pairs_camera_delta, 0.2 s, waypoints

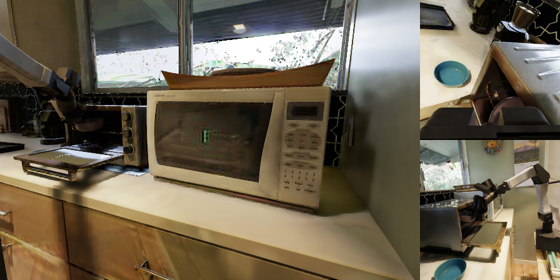R -559 -63 841, -49 27 83, 71 -43 56, 4. Camera 260, 1 -99 -17

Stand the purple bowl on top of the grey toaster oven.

position x=+2 y=-5 z=+13 rotation rx=+1.1 ry=+0.7 rz=+0.0 grip=-4
